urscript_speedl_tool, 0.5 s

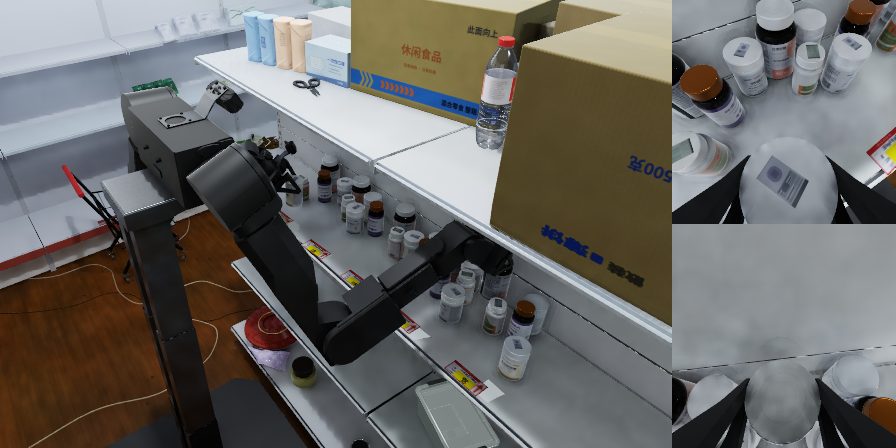R 376 716 908, 71 59 39, 48 0 -88, 49. L -118 757 1309, 76 64 9, 11 1 -99, 53. Camera 870, 0 56 83, 100 0 0

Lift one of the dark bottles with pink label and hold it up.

speedl(in_tool([0.000, 0.000, 0.000, 0.00, 0.00, 0.00]), a=5) # right
rq_move(237) # right
speedl(in_tool([0.030, 0.115, 0.067, -0.01, 0.04, 0.00]), a=5) # left
rq_move(225) # left
